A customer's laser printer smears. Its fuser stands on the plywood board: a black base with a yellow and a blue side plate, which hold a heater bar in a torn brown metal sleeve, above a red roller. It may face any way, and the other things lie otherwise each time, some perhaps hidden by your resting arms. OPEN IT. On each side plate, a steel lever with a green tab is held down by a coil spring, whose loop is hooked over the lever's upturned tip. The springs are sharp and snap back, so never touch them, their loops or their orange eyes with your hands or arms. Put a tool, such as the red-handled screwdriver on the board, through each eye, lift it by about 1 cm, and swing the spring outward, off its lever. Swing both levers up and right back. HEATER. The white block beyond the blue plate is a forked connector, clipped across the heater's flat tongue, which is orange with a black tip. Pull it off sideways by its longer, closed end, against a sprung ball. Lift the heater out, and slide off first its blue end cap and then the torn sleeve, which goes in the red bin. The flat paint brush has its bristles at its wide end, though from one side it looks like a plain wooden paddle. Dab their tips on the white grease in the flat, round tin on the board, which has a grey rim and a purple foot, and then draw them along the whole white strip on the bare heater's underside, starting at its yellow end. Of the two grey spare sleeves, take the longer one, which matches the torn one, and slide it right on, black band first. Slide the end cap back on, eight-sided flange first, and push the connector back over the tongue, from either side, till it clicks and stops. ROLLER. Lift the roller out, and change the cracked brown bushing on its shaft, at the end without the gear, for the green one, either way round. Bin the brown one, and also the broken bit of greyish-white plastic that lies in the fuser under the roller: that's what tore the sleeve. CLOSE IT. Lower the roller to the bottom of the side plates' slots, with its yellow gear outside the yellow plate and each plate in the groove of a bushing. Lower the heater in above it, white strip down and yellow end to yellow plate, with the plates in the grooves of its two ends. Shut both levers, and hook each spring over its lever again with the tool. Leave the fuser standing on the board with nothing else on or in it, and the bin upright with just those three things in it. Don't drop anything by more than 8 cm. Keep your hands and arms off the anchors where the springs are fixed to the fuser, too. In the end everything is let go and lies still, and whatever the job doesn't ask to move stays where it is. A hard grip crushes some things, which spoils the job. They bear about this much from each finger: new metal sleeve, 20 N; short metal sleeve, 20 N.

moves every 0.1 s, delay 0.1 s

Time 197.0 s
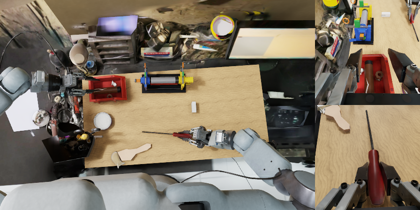C581 R518821270420559512515500599020e595700217 L439784317588547504504499400041e332707244

R501506501501500500516
R500502500500500500516
R500500500500500500513
hold
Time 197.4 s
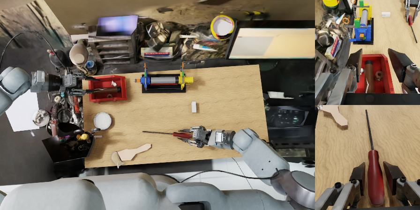C581 R519823270420559512515500599032e595702216 L439784317588547504504499400041e332707244

hold
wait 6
R507495499
R514490498500501501500
R525484495
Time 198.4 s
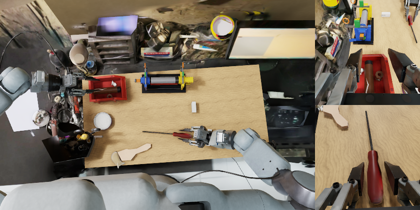C581 R521821270419558513516499599034e596698217 L439784317588547504504499400041e332707244

R532479492498502499500
R530480497494511494500
R522482500491519491500
R510484499489525491500
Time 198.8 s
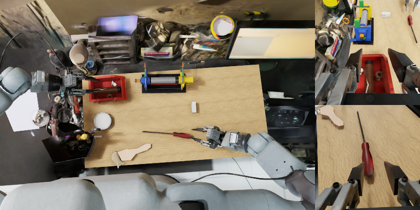C581 R533814271425563521528503596034e598685219 L439784317588547504504499400041e332707244

R504487501489529490500
R497488502490530492500
R495488505492531493500
R494491507494533494495
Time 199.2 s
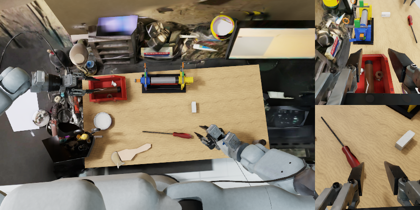C581 R539809276454578543573506568034e598667225 L439784317588547504504499400041e332707244

R492492509496533496495
R491496511498533497500e503518496
R492499515501534497500e505536487
R491506516502528499500
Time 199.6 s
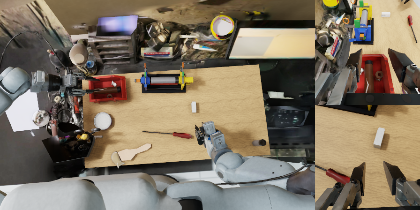C581 R540808282487581557598500522030e598672224 L439784317588547504504499400041e332707244

R491511519503523500500
R497512516502513500500
R497511513501505501500
R502507508e498513491
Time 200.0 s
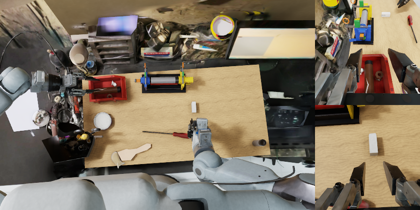C581 R538813288499580560600500501030e598688217 L439784317588547504504499400041e332707244

R501502504e499506493
hold
hold
hold
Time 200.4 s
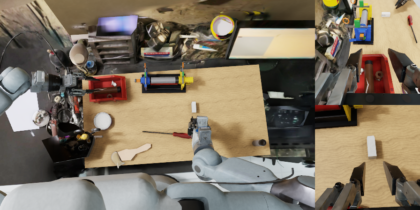C581 R538813289500580560600500500030e597691215 L439784317588547504504499400041e332707244

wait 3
R500508506500499499500
R499516513501498499500
R501521520501498499500
R502524522
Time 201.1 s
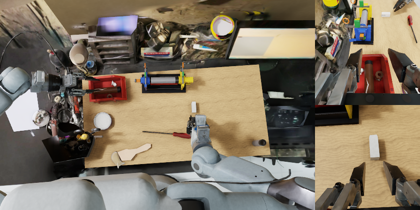C581 R537819292499580560600499503030e596697214 L439784317588547504504499400041e332707244

R503517519
R503511512
R502504507501500500471
R501501503501500500471
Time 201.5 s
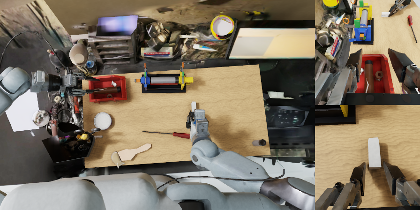C581 R538824297499580560600499503018e594704213 L439784317588547504504499400041e332707244

R500499502500500500483
R500499501500500500484
R500499501500500500484
R500499501500500500484
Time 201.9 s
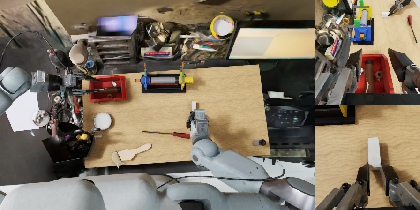C581 R538824297499580560600499503017e595703213 L439784317588547504504499400041e332707244

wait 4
R500491501
R500483500
R498473500
R496468499
R477462504
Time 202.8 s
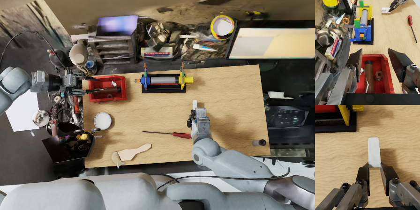C581 R538817298499580560600499503017e596699214 L439784317588547504504499400041e332707244

R460460506
R438465511
R429472513
R423478515501500503490
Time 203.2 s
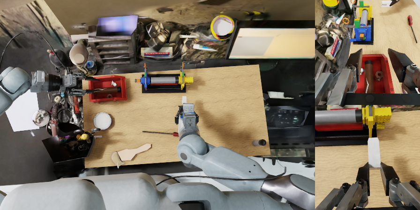C581 R518802301500580560600497503017e590711215 L439784317588547504504499400041e332707244

R424484515e448587502
R424490515500500502490e437582509
R427496515
R442510516500500502490
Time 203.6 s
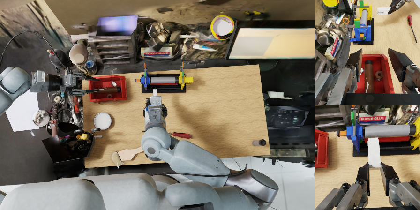C581 R487797307499580560600500503017e570740218 L439784317588547504504499400041e332707244

R455522514
R479531509
R492532506
R501525504
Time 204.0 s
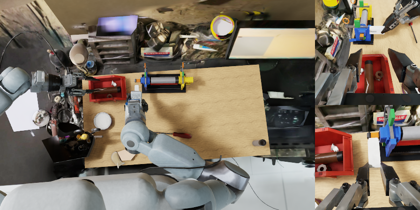C581 R475807312497580560600501503017e557751223 L439784317588547504504499400041e332707244

R500516502
R499507501
R499503500
hold
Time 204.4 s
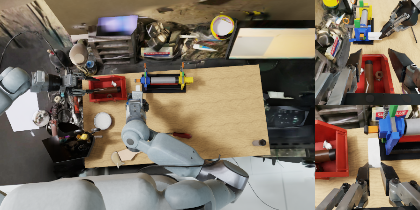C581 R476811313498580560600501503017e556751223 L439784317588547504504499400041e332707244

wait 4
R501501501
R502501503
R503501507
R503501510501500500490
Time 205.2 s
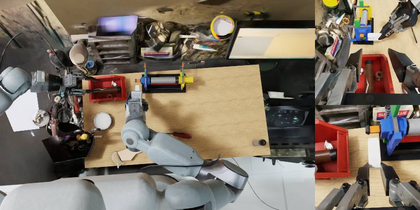C581 R475811314497580560600501503017e556751224 L439784317588547504504499400041e332707244

R503500513
R503500513
R502500515
R501500516
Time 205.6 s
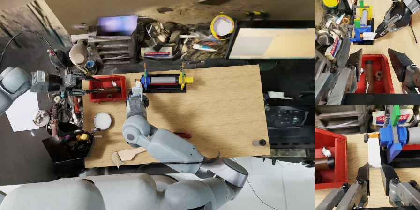C581 R476811319497580560600501503018e556751227 L439784317588547504504499400041e332707244

R501500514e500497514
R501500511e502497514
R501500506
R501500502
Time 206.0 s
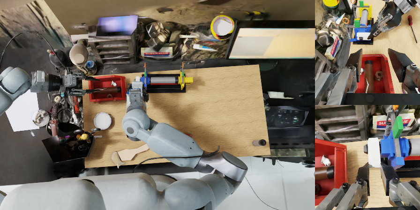C581 R475811323497580560600501503018e555751231 L439784317588547504504499400041e332707244

hold
hold
R501500501500500500514
R501500500500500500511
R501500500500500500508
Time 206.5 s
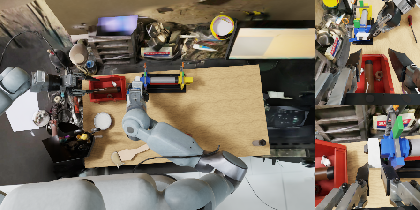C581 R475811323497580560600501503022e556751231 L439784317588547504504499400041e332707244

hold
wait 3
R501494495
R501488490
R503478483
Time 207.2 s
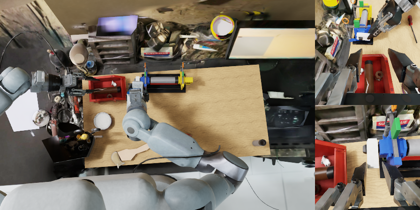C581 R476809322497580560600501503027e557750230 L439784317588547504504499400041e332707244

R506472478
R517465474
R527462472
R529464475
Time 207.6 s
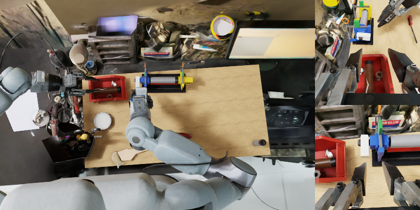C581 R484796312498580560600501503027e565745225 L439784317588547504504499400041e332707244

R525467477
R517477483
R510484490
R505493495e508491502
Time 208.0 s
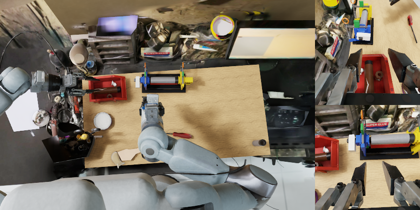C581 R491787305497580560600501503027e574737220 L439784317588547504504499400041e332707244

R502498498e504496504
hold
hold
hold
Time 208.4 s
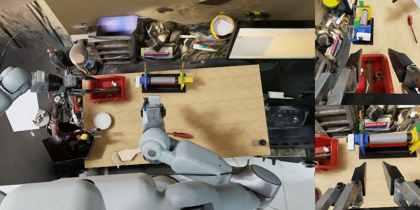C581 R492786304497580560600501503027e576735221 L439784317588547504504499400041e332707244

hold
hold
hold
hold
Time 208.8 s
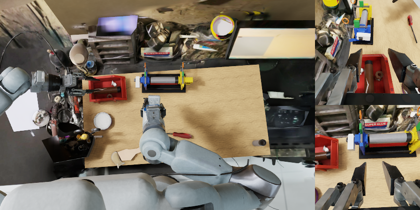C581 R492786304497580560600501503027e576735221 L439784317588547504504499400041e332707244

hold
hold
hold
hold
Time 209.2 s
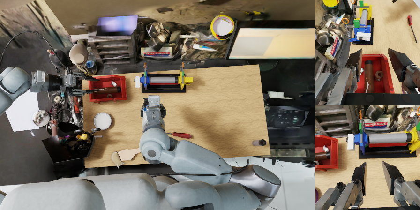C581 R492786304497580560600501503027e576735221 L439784317588547504504499400041e332707244

hold
hold
hold
hold
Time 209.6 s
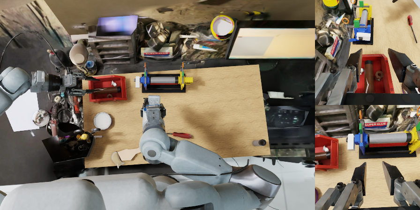C581 R492786304497580560600501503027e576735221 L439784317588547504504499400041e332707244

done
